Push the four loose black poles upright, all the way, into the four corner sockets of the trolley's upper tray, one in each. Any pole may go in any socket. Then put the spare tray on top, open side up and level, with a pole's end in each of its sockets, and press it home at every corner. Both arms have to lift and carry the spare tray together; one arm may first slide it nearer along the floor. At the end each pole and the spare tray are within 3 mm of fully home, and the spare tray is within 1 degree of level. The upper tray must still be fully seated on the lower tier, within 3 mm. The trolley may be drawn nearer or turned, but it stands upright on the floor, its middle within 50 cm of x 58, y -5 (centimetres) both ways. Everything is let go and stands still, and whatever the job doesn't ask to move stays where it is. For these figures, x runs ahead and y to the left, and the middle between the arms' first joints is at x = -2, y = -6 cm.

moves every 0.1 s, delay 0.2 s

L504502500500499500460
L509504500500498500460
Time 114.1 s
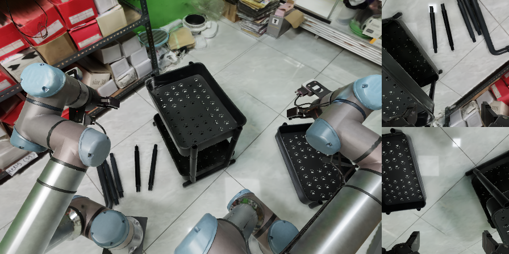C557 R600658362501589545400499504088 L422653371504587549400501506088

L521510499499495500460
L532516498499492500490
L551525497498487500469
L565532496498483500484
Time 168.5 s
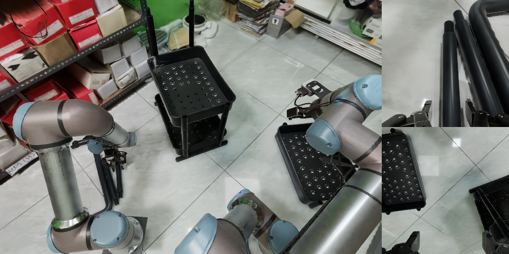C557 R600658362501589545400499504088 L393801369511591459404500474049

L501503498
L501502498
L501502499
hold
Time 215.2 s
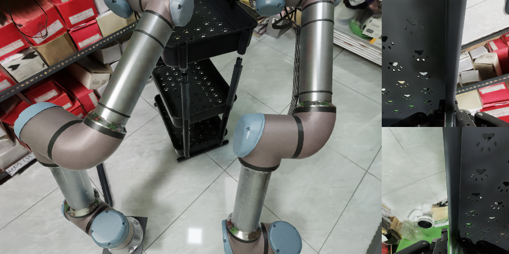C557 R539608465477576561406500465011 L453608452475577559408499462011

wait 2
R500503499 L501504499
R501506499 L502508499501500499490
R501509499 L502511499
R502509498 L503512497
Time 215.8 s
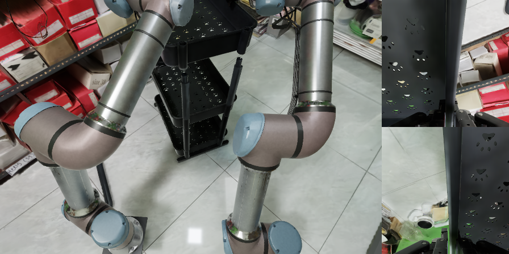C557 R539609466477576561406500465011 L453608452475577559408499462011

R502509498 L503512497
R502510498 L503513497
R502510499 L502513498
R501510499 L502512498
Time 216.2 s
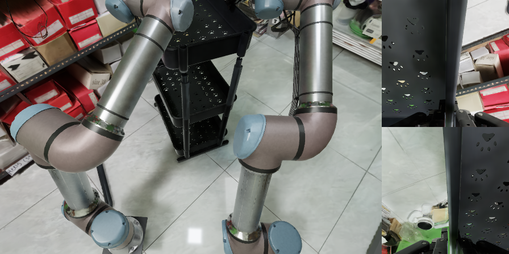C557 R540612465477576560406500465011 L453611452475577559408500462011

R501510499 L501512499
R501510499 L501511499
R500509499 L501511499
R500509499 L501510498
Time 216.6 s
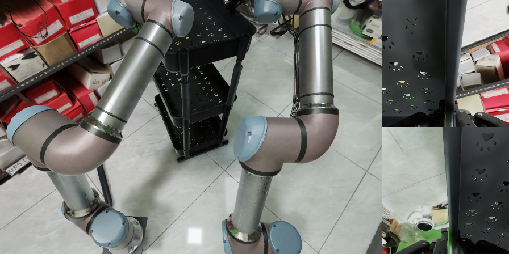C557 R540615465477576560406500465011 L454615452476577559408500462011

R500510499 L501511498
R500513499 L501514499
R500513499 L501514499
R500512499 L501513499
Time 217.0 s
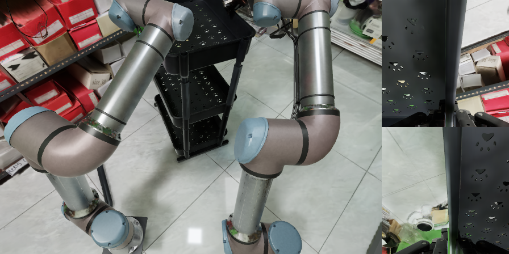C557 R540617465477576560406500465011 L454617452476577559408500462011

R500512499 L501513499
R500511499 L501512499
R500510499 L501511499
R500509499 L501511499
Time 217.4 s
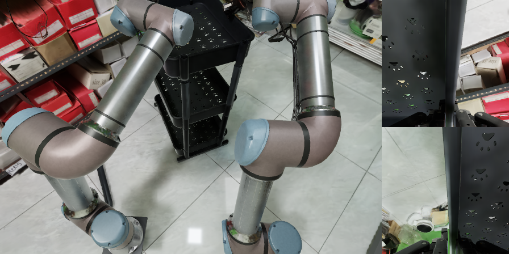C557 R540621465477576560406500465011 L454621452476577559408500462011

R500509499 L501510499
R500508499 L501510499
R500505499 L501506499
R500504499 L501504498
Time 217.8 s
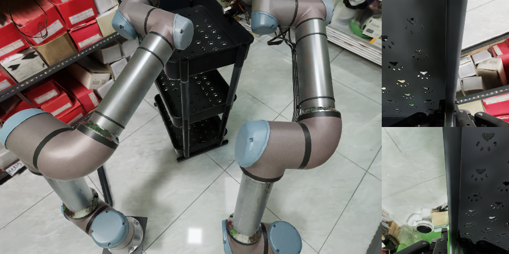C557 R540623465477576560406500465011 L454623452476577559408500462011

R500503499 L501503499
R501503499 L501503499
R501503499 L501503499
R501503499 L501503499
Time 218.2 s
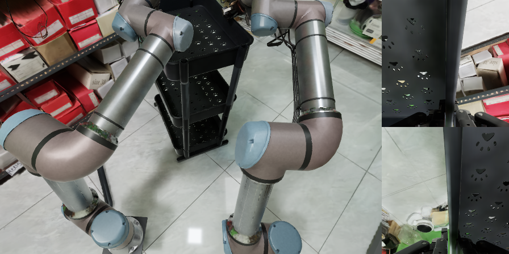C557 R540624465477576561407500465011 L454624452476576560408501462011

R501503500 L501503499
R501503500 L501503499
R501503500500500500540 L501502499500500500540
R501502500500500500540 L501502499500500500540
R501502500500500500540 L501502499500500500540
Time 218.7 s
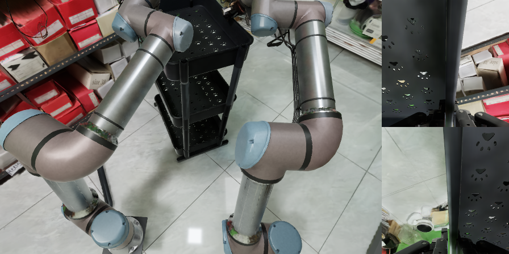C557 R540624465477576561407501465011 L454624452476576560408501462011

R501502499499500500540 L501502499499500500540
R502496496500500500529 L502496496500500500532
R504491493500500500514 L503491492500500500517
R508478482 L508478482
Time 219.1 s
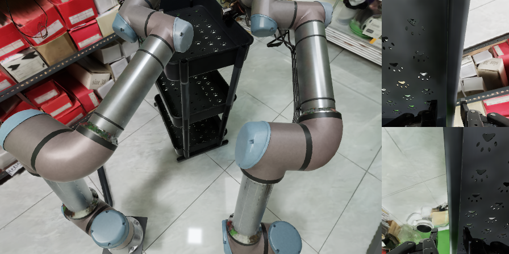C557 R540624465477576561407500464045 L454625451476576560408501462042

R512465473 L511465473
R515454465 L514454465
R517448460 L516448460
R516450461 L516451462
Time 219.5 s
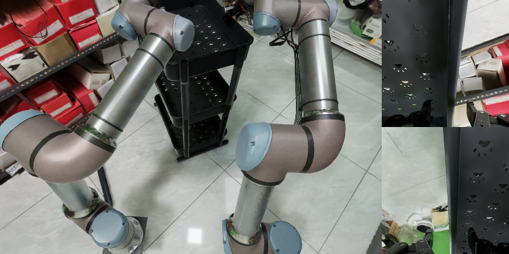C557 R541621462477576561407500464053 L455621448476577560408501462052

R515454464 L514455465
R512464471 L511465472
R509472478 L508473479
R506481486 L504482486
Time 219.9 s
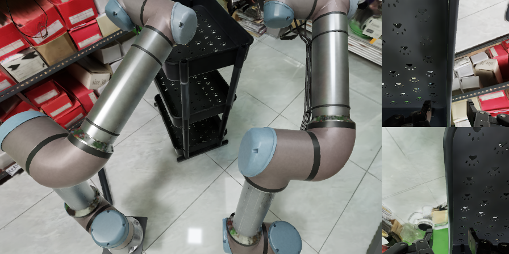C557 R545609453477576561407500464053 L459609439476577560408501462052

R504488491 L502489492
R502492495 L501493495
R501495497 L500496497
R501496498 L499497498
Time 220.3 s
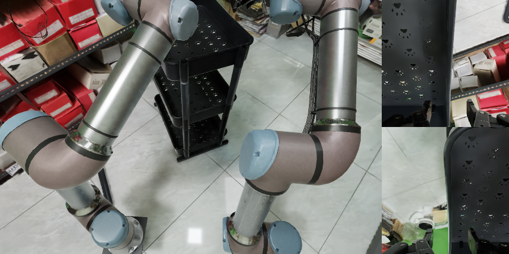C557 R546605449477576561407500464053 L461605435476577560408501462052

R501497499 L499498499
R501497499
R501498499
hold
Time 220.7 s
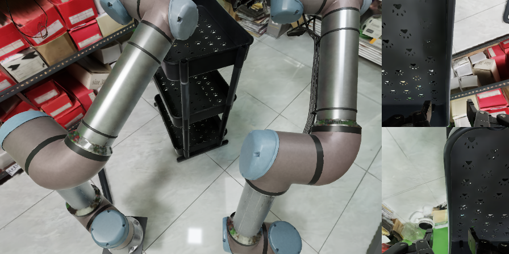C557 R546604448477576561407500464053 L461604435476576560408501462052

hold
hold
hold
hold
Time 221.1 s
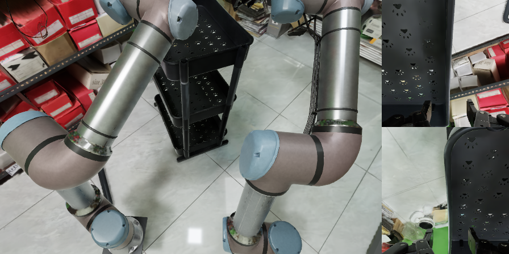C557 R546603448477576561407501464053 L460604435476576560408501462052

hold
hold
hold
hold
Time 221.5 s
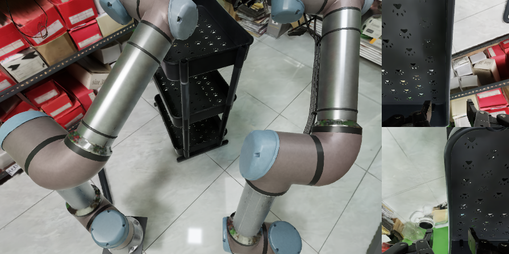C557 R546603448477576561407501464053 L460604435476576560408501462052

hold
hold
hold
hold
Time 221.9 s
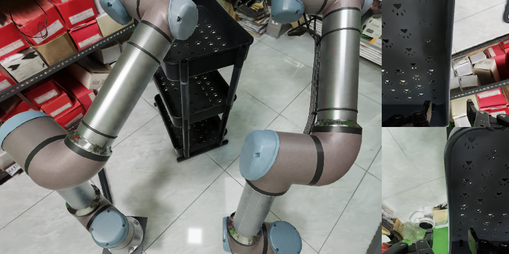C557 R546604448477576561407500464053 L460604435476576560408501462052

hold
hold
hold
hold
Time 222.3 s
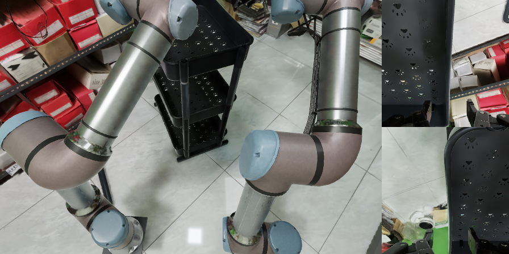C557 R546604448477576561407501464053 L460604435476576560408501462052

done
